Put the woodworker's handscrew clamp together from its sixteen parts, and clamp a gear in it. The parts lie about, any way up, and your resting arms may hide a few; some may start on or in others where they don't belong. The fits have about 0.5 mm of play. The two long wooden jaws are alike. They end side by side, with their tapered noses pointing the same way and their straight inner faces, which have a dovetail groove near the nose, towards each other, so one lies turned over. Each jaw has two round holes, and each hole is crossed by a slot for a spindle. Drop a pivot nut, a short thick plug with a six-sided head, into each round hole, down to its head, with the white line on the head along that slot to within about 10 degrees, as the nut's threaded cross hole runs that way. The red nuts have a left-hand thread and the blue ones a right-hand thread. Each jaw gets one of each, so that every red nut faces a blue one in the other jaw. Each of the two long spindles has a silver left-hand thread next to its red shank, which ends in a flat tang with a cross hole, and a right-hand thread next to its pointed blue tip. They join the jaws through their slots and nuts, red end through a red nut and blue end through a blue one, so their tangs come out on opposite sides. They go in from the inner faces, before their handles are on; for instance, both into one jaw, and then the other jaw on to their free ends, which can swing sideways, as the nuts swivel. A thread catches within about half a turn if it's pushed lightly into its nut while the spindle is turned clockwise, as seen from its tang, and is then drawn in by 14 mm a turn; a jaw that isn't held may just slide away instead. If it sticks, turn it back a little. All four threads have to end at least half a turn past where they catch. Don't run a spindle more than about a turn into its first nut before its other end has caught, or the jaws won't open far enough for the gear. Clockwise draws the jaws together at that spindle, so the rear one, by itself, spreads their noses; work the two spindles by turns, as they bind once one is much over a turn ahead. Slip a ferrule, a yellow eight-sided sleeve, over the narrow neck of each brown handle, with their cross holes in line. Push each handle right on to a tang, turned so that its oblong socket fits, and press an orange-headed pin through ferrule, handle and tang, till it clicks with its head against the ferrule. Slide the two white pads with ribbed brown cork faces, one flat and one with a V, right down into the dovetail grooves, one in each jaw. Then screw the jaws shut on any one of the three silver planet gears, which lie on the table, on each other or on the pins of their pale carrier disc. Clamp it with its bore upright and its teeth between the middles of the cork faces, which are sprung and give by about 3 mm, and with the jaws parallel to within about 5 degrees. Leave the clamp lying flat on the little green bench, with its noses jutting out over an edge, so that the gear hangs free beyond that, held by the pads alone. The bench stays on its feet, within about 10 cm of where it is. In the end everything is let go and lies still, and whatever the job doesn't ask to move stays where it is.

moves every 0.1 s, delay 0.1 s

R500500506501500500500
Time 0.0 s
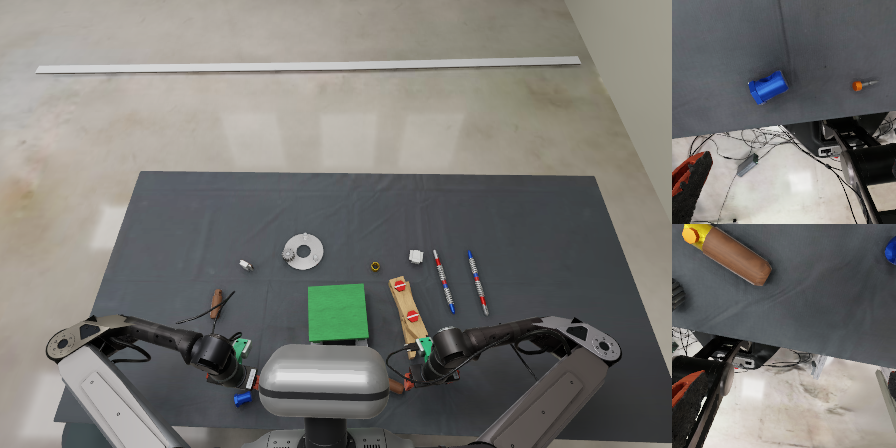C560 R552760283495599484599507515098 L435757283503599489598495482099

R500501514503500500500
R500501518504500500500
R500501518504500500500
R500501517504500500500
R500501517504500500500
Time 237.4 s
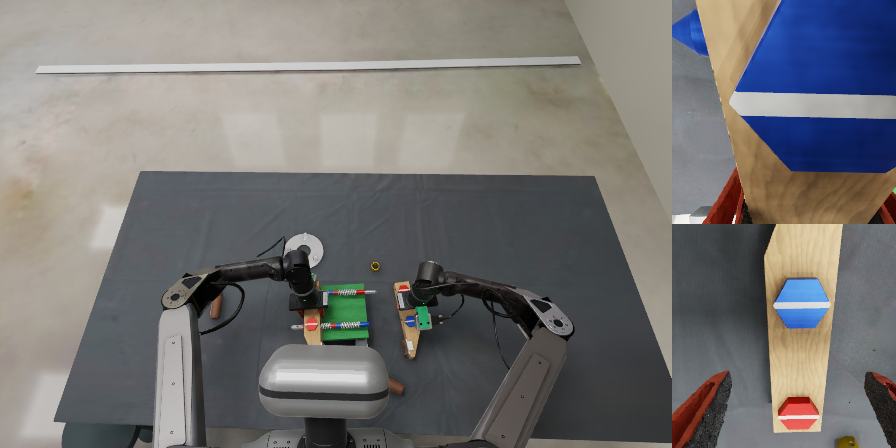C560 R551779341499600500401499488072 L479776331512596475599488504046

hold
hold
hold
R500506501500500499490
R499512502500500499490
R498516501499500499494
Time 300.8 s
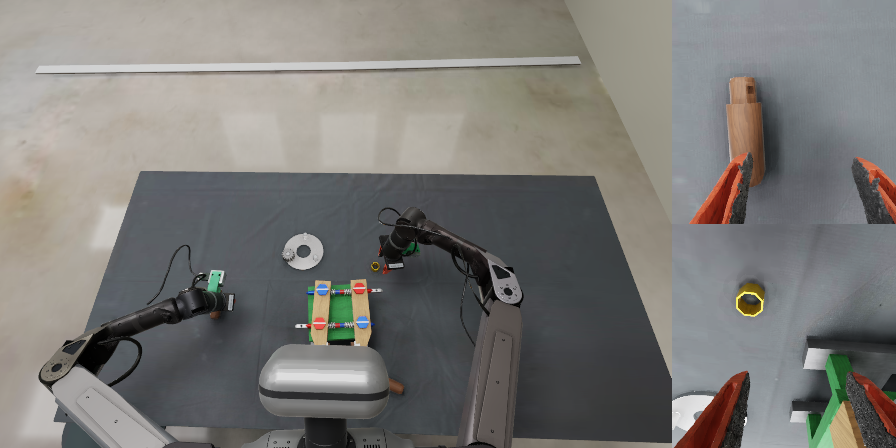C560 R529770372480598495517499402052 L409782347503594535600499493054

R503498502503497498500 L483510499500497501500
R503498501503498498500 L488507500
R502502503502498497500 L488507499500498501500
R502505506501497497500 L487508500500498501500
R500508508501496497500 L484510499499497501500
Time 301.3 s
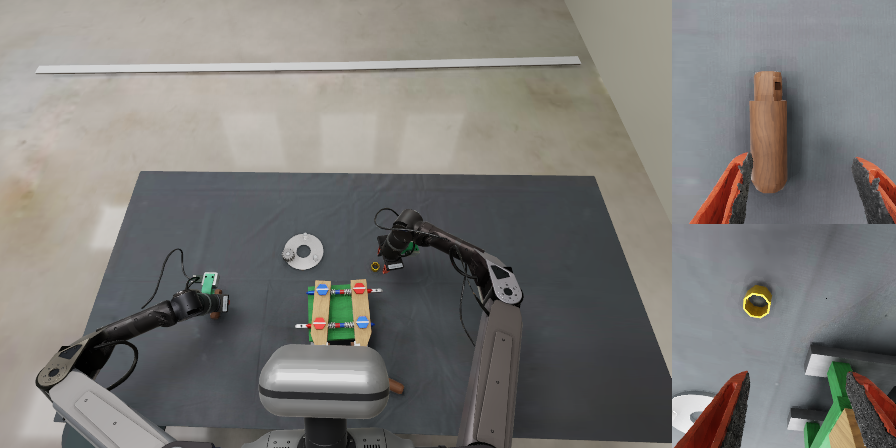C560 R529770373484599499522503403052 L404785346501594535600500497054

R497508507501496496500 L484509499500497501500
R497507503500498497500 L489507499
R497508503499497498500 L494504499
R499511504500496497500 L497501500
R499513505500497496500 L497501500
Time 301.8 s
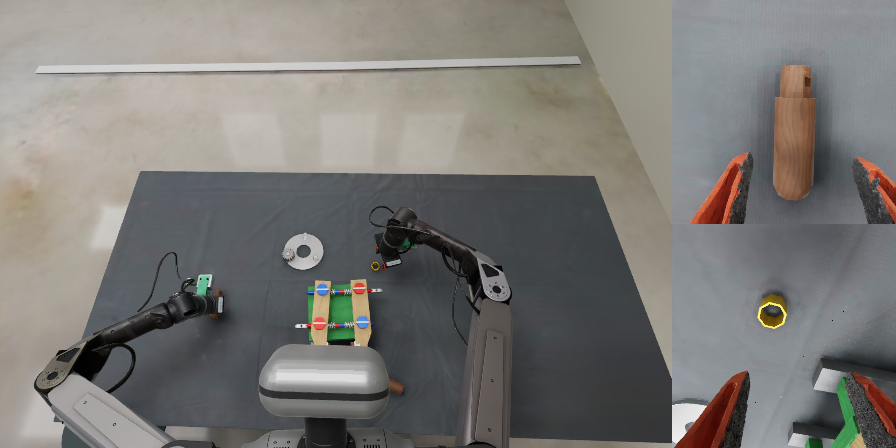C560 R528773376488599500528504404052 L399788346500594534600500500054

R497512503499497497500 L497501500
R497510503499497497500 L498501500
R498509503500497497500
R498508503500498498500
R499508502499498498500
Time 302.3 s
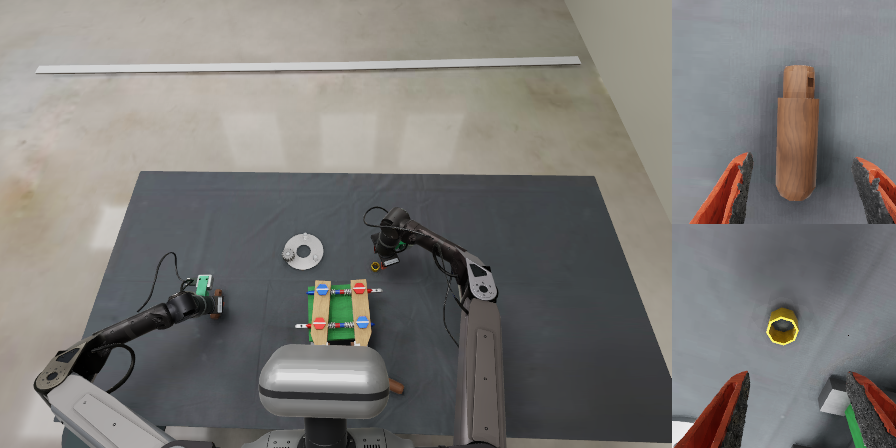C560 R528778379493600500533503406052 L399788346499594535600500501054

R500507502
R499506501500499498500
R500505501500498498500
R500505501
R501505502
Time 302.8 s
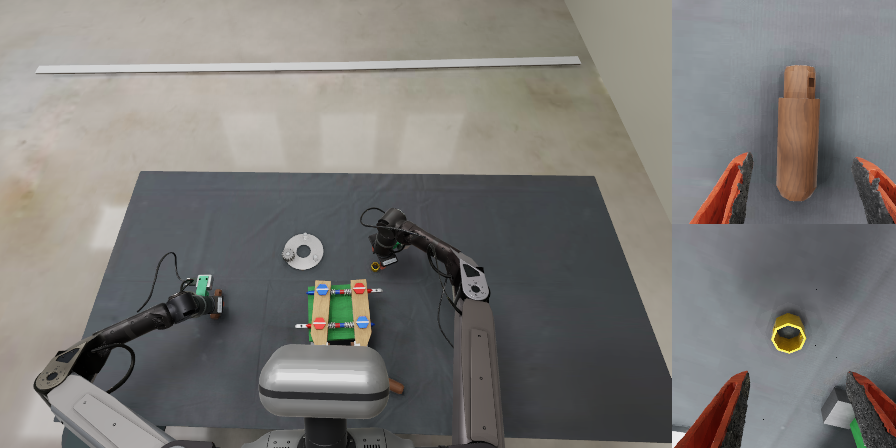C560 R527781380495600500536502407052 L399788346499594535600501501054

R500504501500499499500
R500504501500498498500
R500504501
R500503501
R500503500
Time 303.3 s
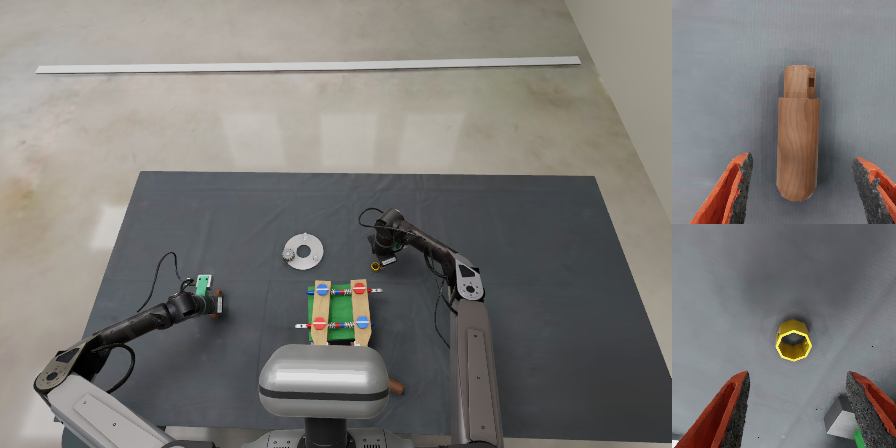C560 R527783381497600500538502407052 L399788346499594535600501501054

R501503501
R501503501500499499500
R501502501
R500502500
R500502501500499499500
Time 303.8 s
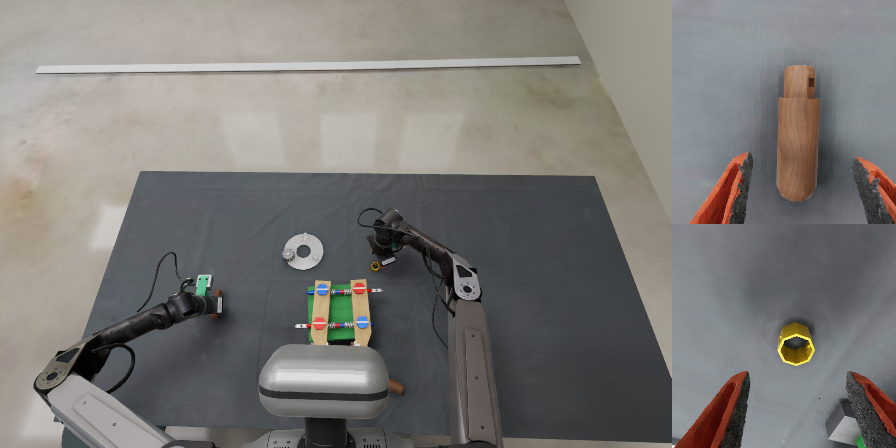C560 R527784382498600500539501408052 L399788346499594535600501501054

R501503501
R500503501
R501503500499499499500
R501502500
R500501501
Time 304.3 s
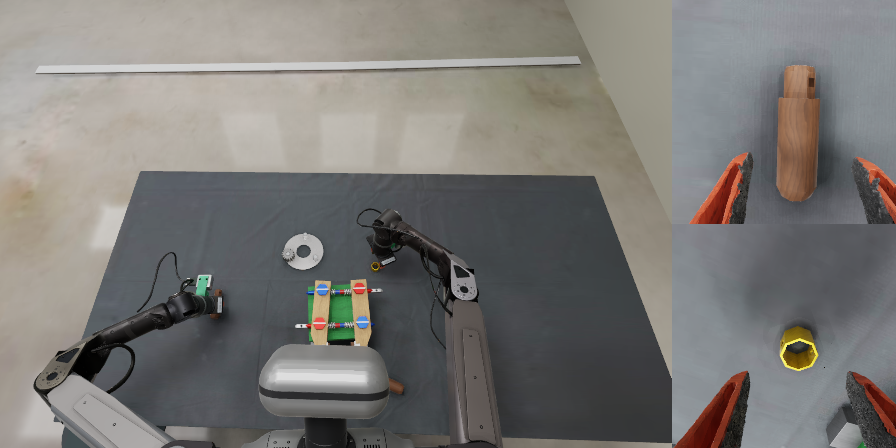C560 R527785382499600500540501408052 L399788346499594535600501501054

hold
hold
hold
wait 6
R499502499501496498500 L501505503500500500491
R498505497502492496500 L501510506500500500491
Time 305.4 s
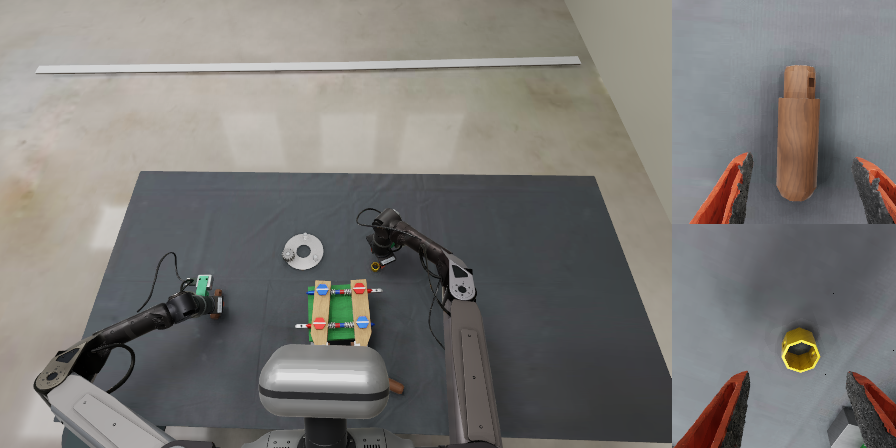C560 R527786383500600500541501409052 L398788346499594535600501501052

R496506496503490496500 L502514506499500500494
R495504496502493498500 L506510505
R498504497502493498500 L505510505
R501504499502492497500 L504512506
R502506498502491497500 L503515505
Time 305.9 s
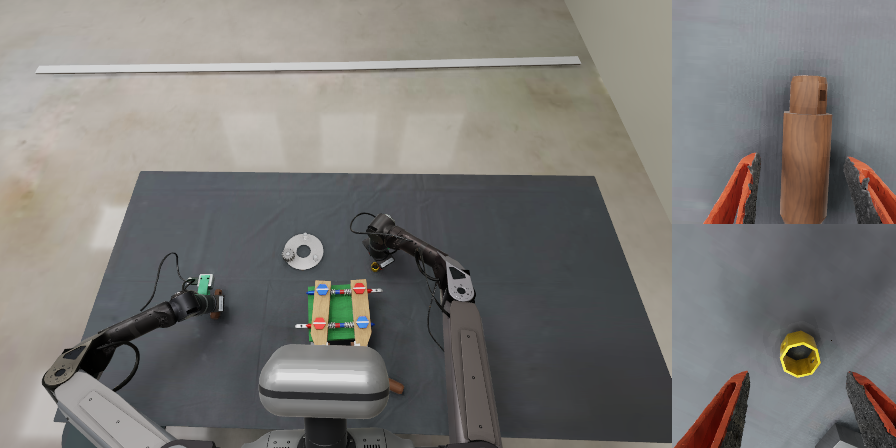C560 R526788382505600505553501415052 L398794349498594534600501502045

R501505498502493498500 L504511504
R501506497503491497500 L504509504
R503508499504487495500 L504509505
R502511499503489495490 L504507503
R500514499502492497490 L504503502
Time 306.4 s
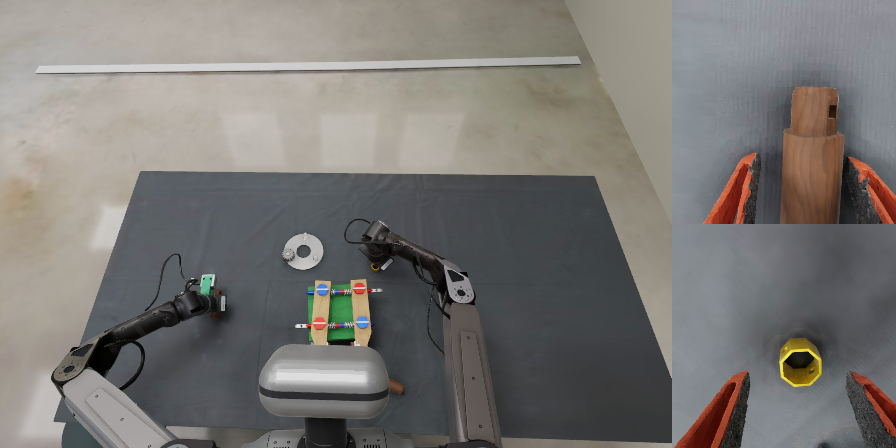C560 R526791381510599511568502427050 L398799350498594534600501502045

R500516499500496499494 L504500501500501500460
R499516499 L503500501500501500460
R499515501 L503500501500501500469
R499512501 L503500500500501499471
R498510501 L503500501500500499471
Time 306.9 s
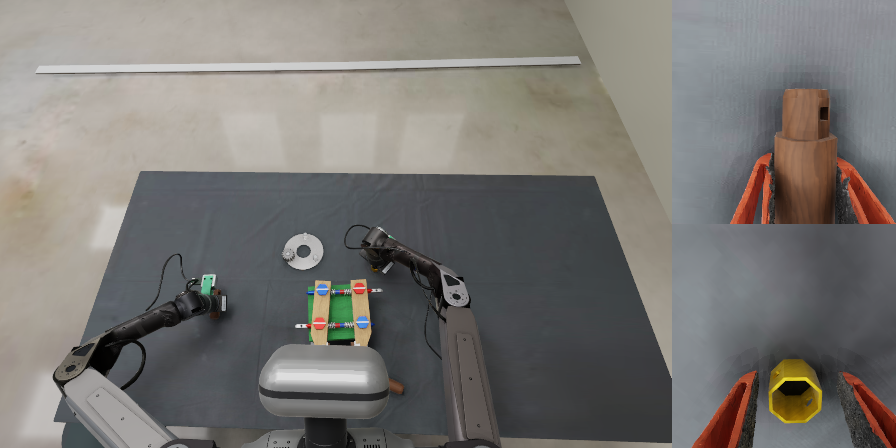C560 R527798381512599512572500430042 L398799351499594534600501501029

R498506501 L502500501500500500471
R498502501
R498500501501500500460
R499500501501500500460
R499500501501499500473
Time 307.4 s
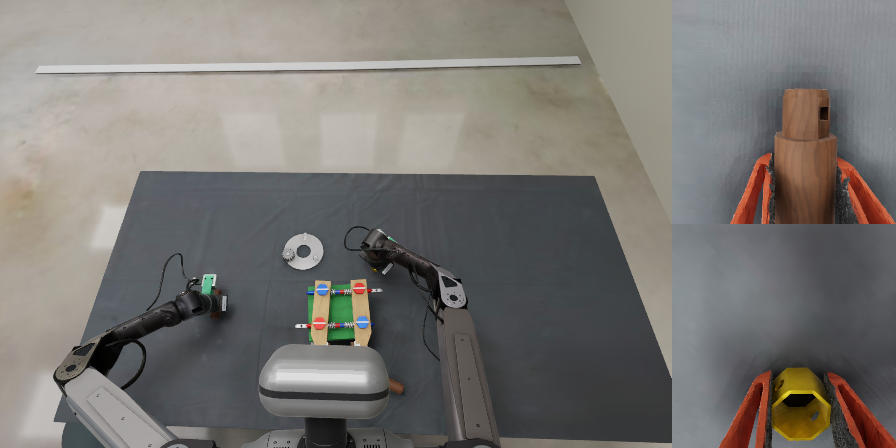C560 R527800381512599512572500430026 L398799351499594534600501501029

R499500501500500500475
R500500500500500500475
R499500500500500500475
L502494499
L503488499
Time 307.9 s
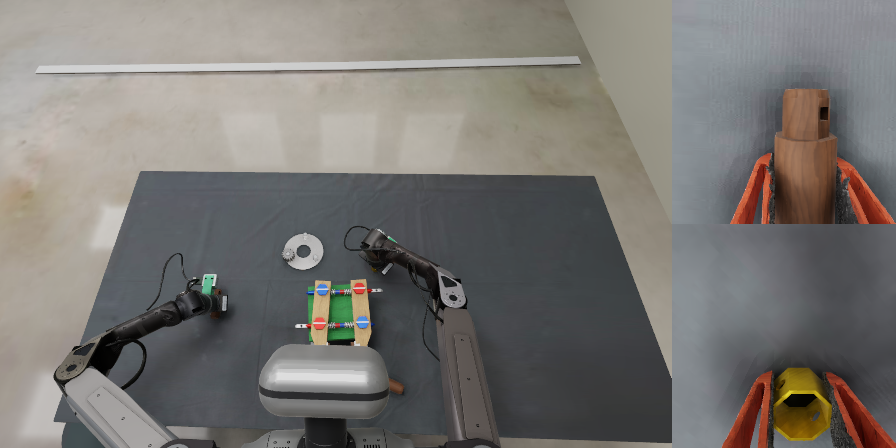C560 R527800382512598513572500430026 L398799351499594534600501501029

L502484499
L501482499
L498487498
L500489497501501499490
L505489496501503497490
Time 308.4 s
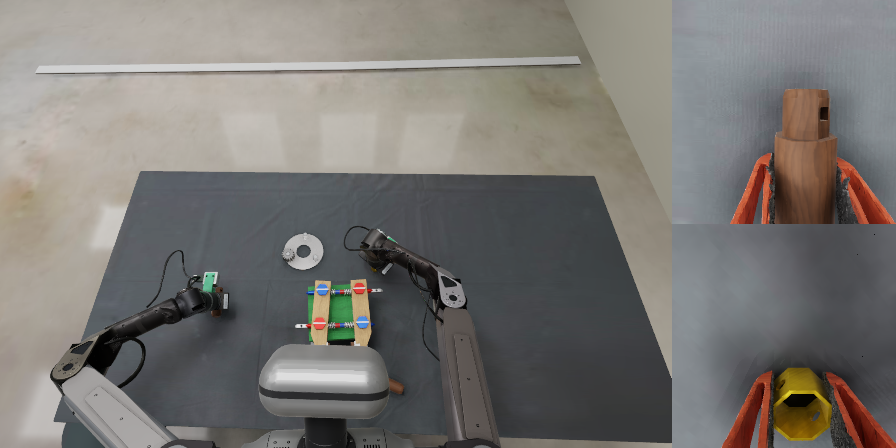C560 R527800382512598513572500430026 L401794351500594534600500500029

L509488497501505496490
L509488498502505497490
L509488497502505497490
L509488497502505497490
L505490498501503498490
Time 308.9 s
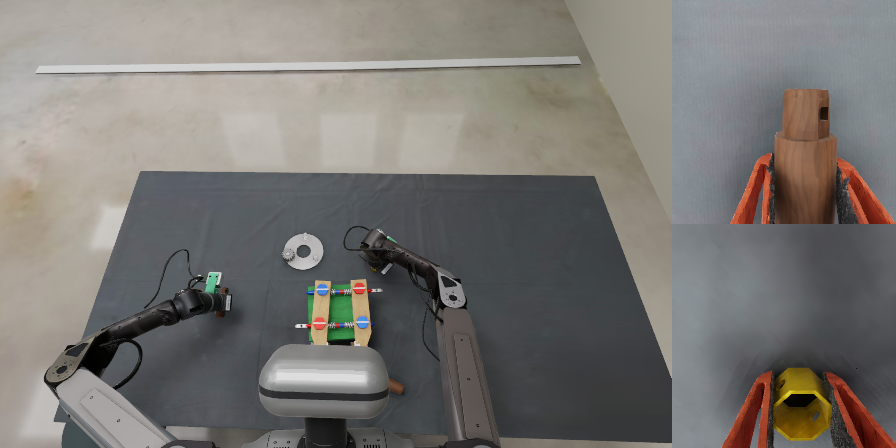C560 R527800382512598513572500430026 L406790349508593535600495492029

L506491497501504498490
L509491497501505497490
L510490496502505496490
L510489497502505497490
L510490496501505497490
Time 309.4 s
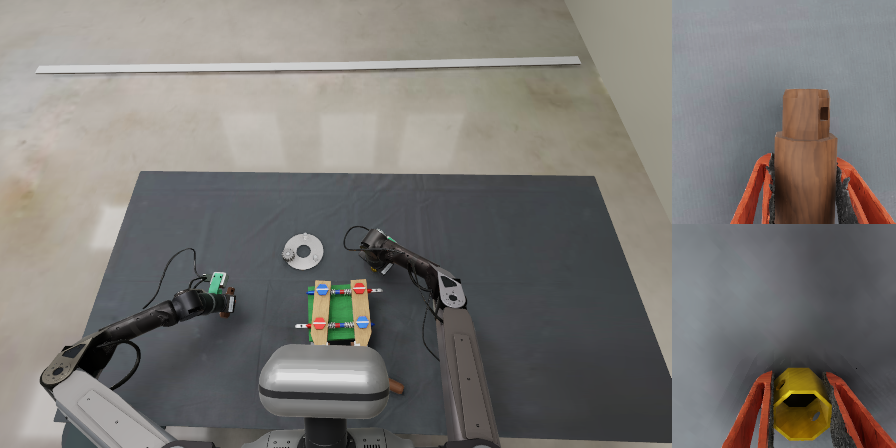C560 R527800382512598513572500430026 L412787348515592535598489485029

L511490497501505496490
L508491497501504497490
R500496499 L507490497502504498490
R500492499 L509490497502504497490
R501490500 L511490496502505496490
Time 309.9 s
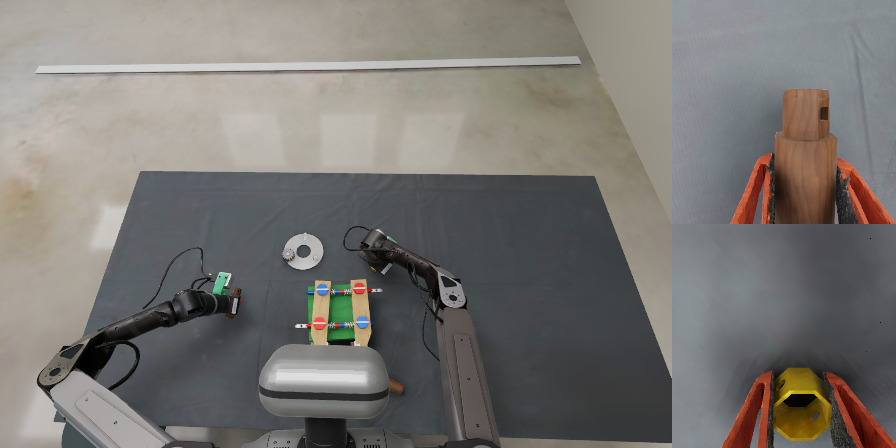C560 R526799381512599513572500431026 L418784346523591535596484477029

R504488501 L511490496501505497490
R506487502 L510489496501504497490
R505487501 L511489497502505497490
R505489501 L510491497502505497490
R504487500500501500490 L509491497501504497490
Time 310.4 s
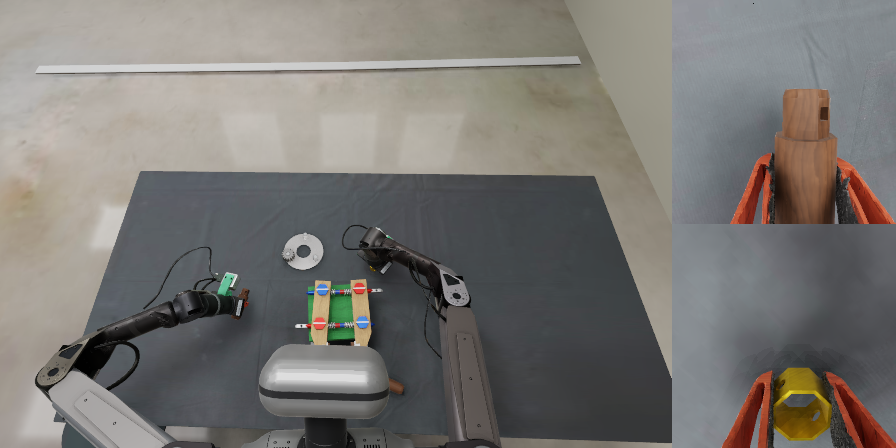C560 R525795380512599512572500431026 L424780345531589534593479469029

R502485498499502501490 L510491496501504497490
R501483498499502501490 L511490496502505497490
R502482499499502501490 L512490496502505497490
R502482499498502501490 L512490497502505496490
R502483499 L512490497501505496490
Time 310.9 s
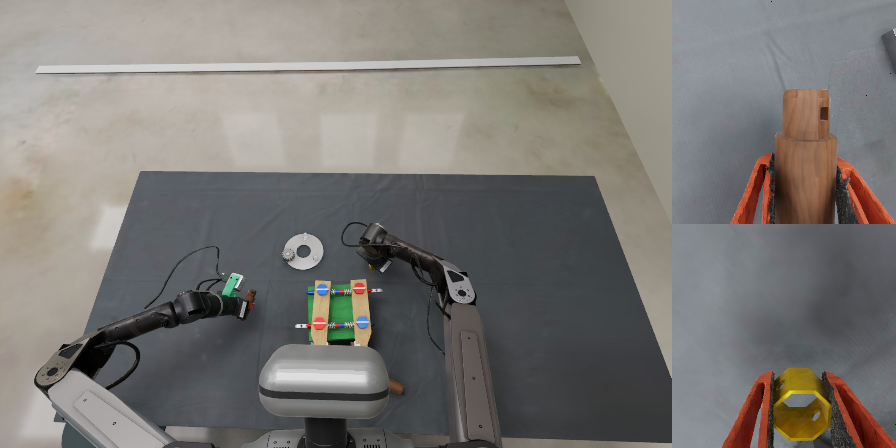C560 R524789379510599509571500429026 L430777343539586532589474462029

R502483499499502500490 L512491497501504497490
R501483497498502501490 L512490497502505497490
R501483498 L513491496502505497490
R501482498499502501490 L512491497502505497490
R501483497498502501490 L512490496501505497490
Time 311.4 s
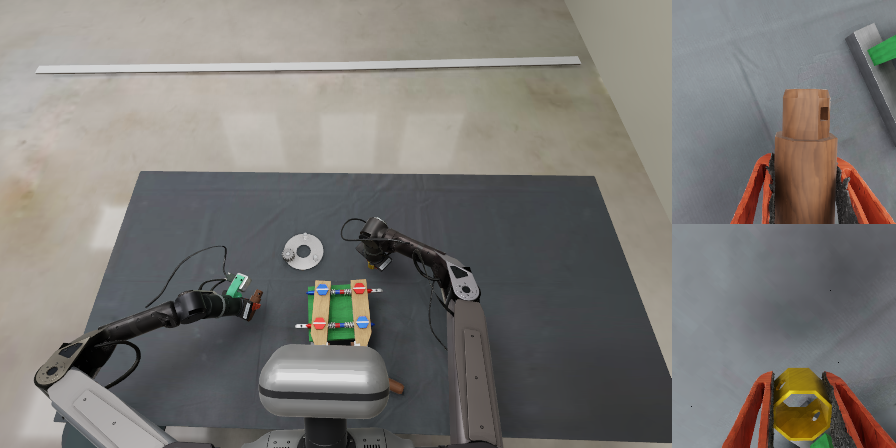C560 R523782377508600506569499428026 L436774341545584530585470456029

R501483498498502501490 L512490496501505497490
R501483498 L513490497502505496490
R501482497499502501490 L513491497502505496490
R501485497 L510492497501504497490
R502485498499502501490 L510492497501504498490
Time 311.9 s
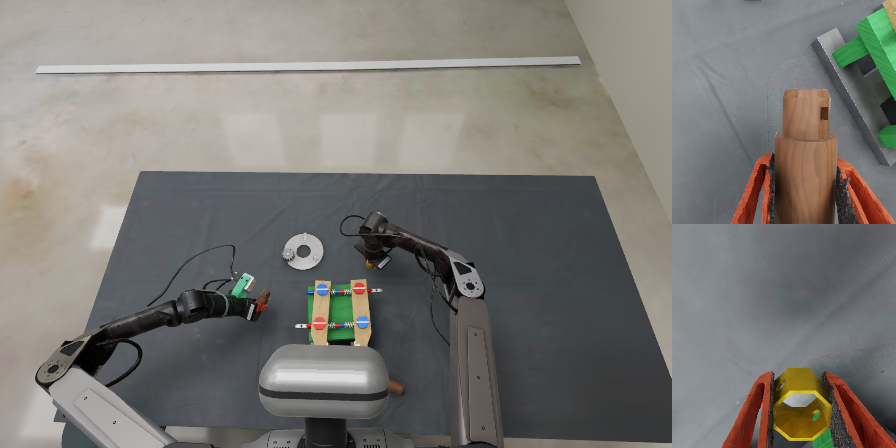C560 R521775374506600502567498426026 L441771340552581528579466449029

R501484497498502501490 L511491497502504497490
R501483497498502501490 L513490496502505497490
R501482498499502501490 L512491496502505497490
R501482497499502501490 L512490496502505497490
R501483497498502500490 L512491496501505496490
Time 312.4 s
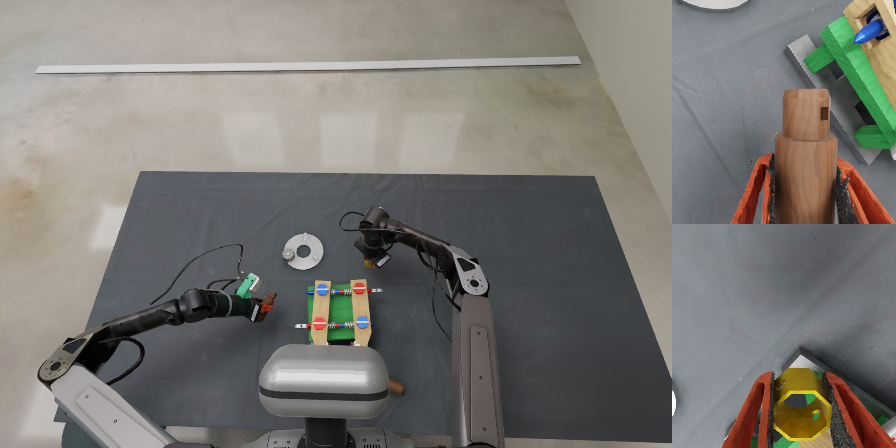C560 R520769372503600499565497424026 L447768338558578525574463444029

R501483497498502500490 L512490497501505496490
R500485498 L510492498501504497490
R499485497499502501490 L510492498502504498490
R498485495498502501490 L511492498502504497490
R499484495498502501490 L512490498502505496490
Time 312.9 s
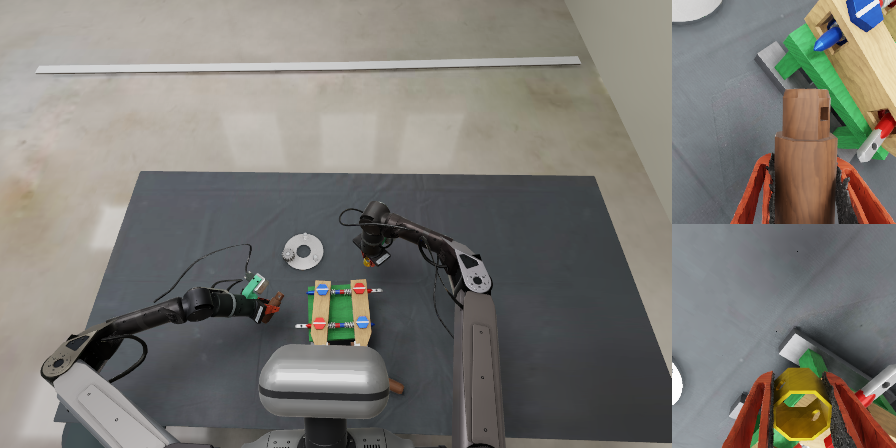C560 R518763370502600495562495422026 L452765337563574522568460438029

R499484496 L512490497502505496490
R499484495499501501490 L512490498502505497490
R500485495498502501490 L511491498501505497490
R501486496 L510492499501504497490
R502490499 L506494500501502498490
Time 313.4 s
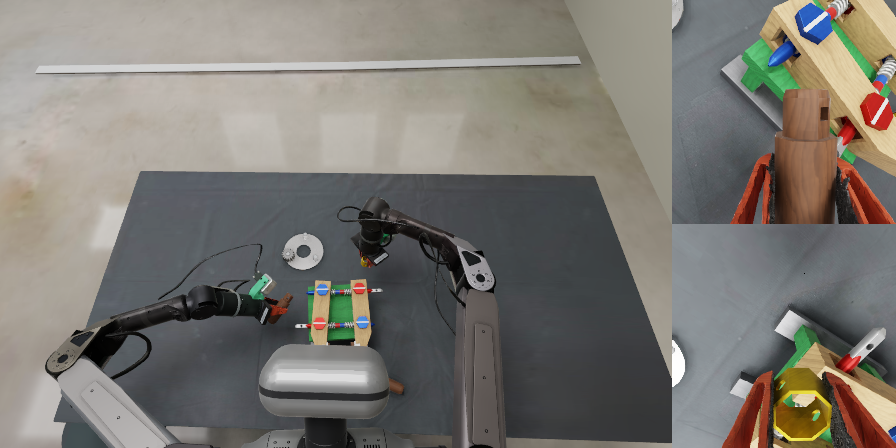C560 R516756367499600492561494421026 L459761334570570516559457432029

R501493499499501501490 L505494500502502498490
R501495498498502501490 L506494500502503498490
R501495499498502501490 L507494499501503498490
R502495500499502501490 L506494500501502498490
R501495500499502501490 L505494500501502498490
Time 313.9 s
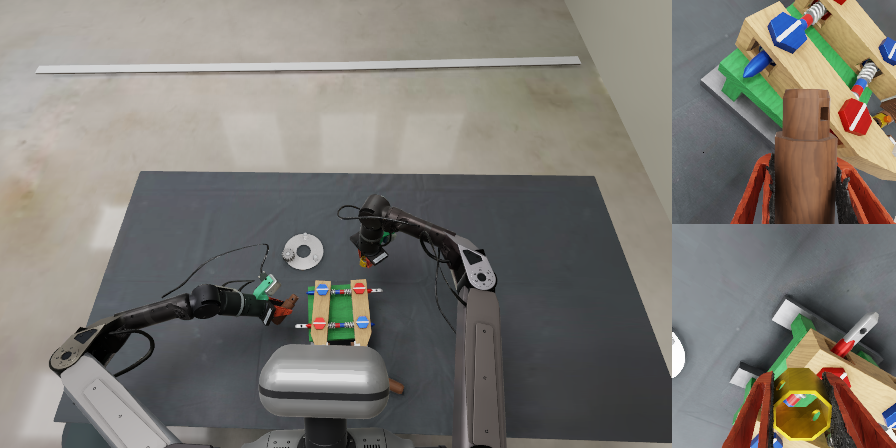C560 R515754366497599489560493420026 L463759333573567514555455429029

R501496499 L504494500501502498490
R502496500499502501490 L504495501502502499490
R502496500 L503495501
R502496500 L503495501501502499490
R503496501499502500490 L503496500
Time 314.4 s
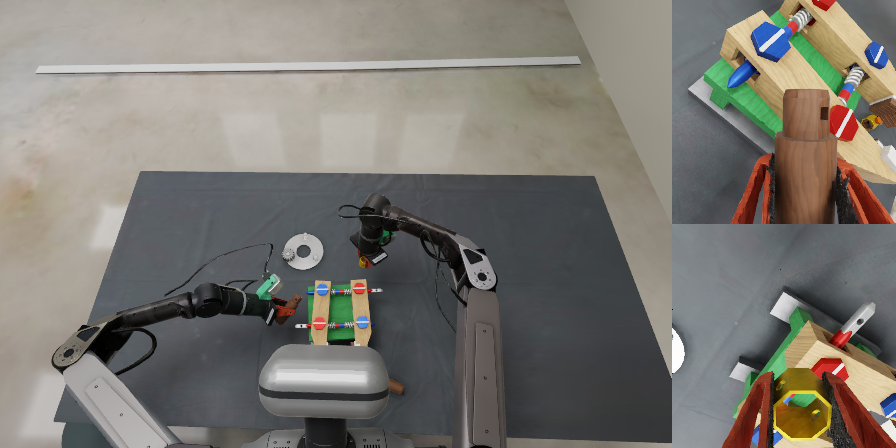C560 R514753365496599487558492419026 L465758333574566512551455427029

R503496500 L502497501501501499490
R502497501 L502496501
R501497500499501501490 L501496501501501499490
R501497500 L501496500
R502497501 L501496501
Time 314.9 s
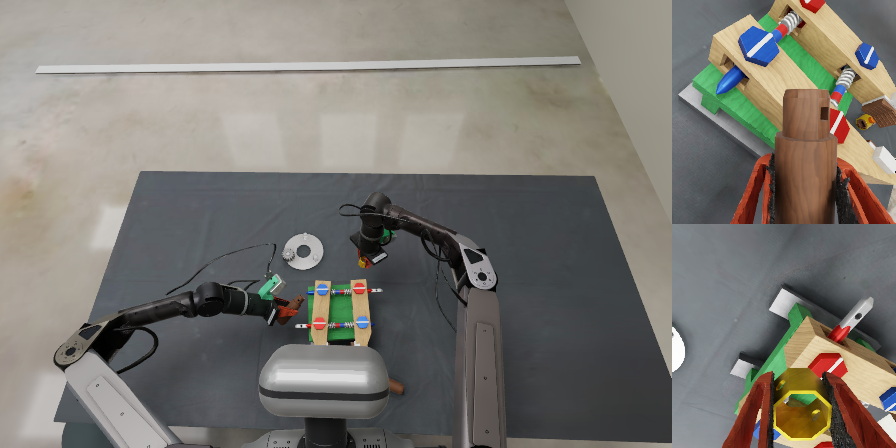C560 R514752365495599486557491418026 L467757332576565510549454426029

R502497500 L501496501501500499490
R501497500 L502496500
R501497500499501500490 L501497500501501499490
R501498500 L502497500
L502497500501501499490
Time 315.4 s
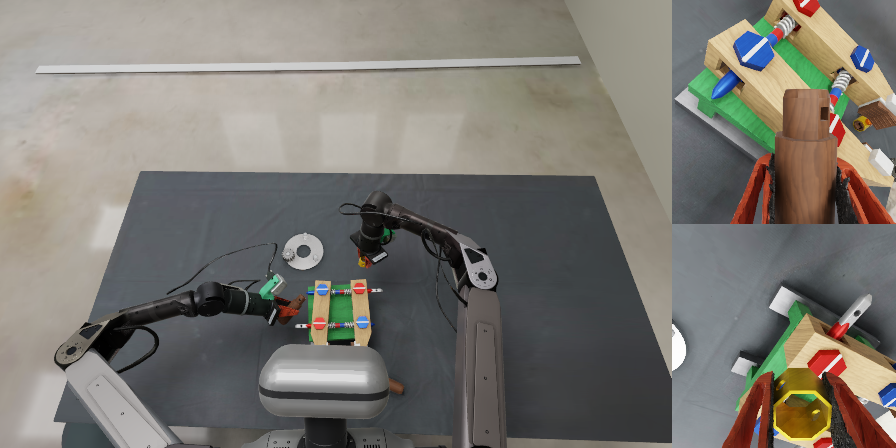C560 R514752365494599485557491418026 L468756332576564510548454425029

R500499499499501501490 L501497500
R500498499 L501497500501501499490
L501497501
L500497501
L499497501
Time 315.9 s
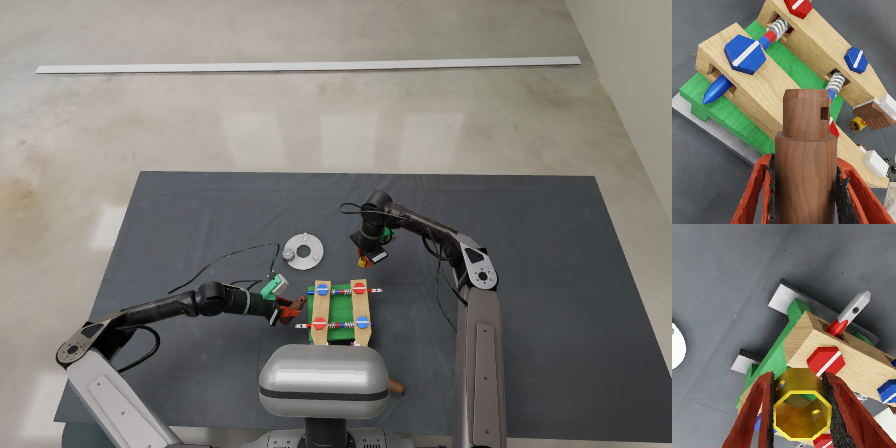C560 R514751364494599484556491418026 L469756332577563509546454424029

L499498502
L499498501
L499498501
L499498501
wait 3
R499498498498501501490 L505497499501502498490
R497497497496503502490 L510494498501504497490
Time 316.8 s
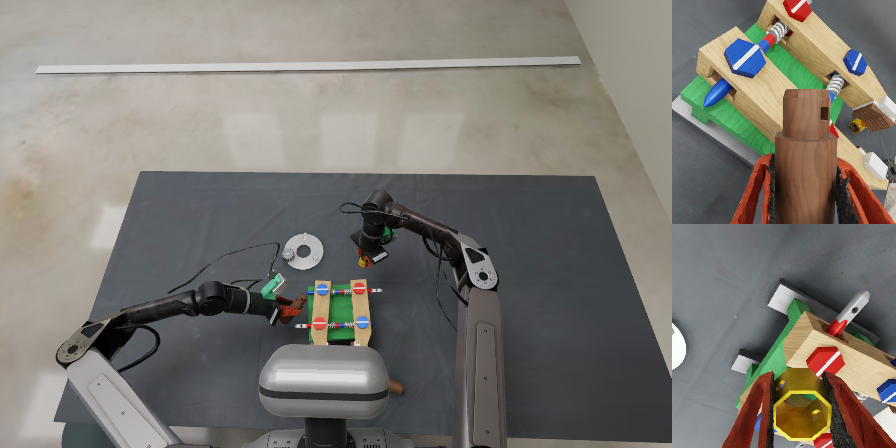C560 R514751364493598484556490418026 L469755332578562509545454424029

R497496497496504502490 L512493496500505497490
R496496496497503502490 L514493497501505497490
R495496496496502503490 L515493498501504496490
R496496496496502503490 L514493497500505496490
R497497498497503502490 L512494498500504497490
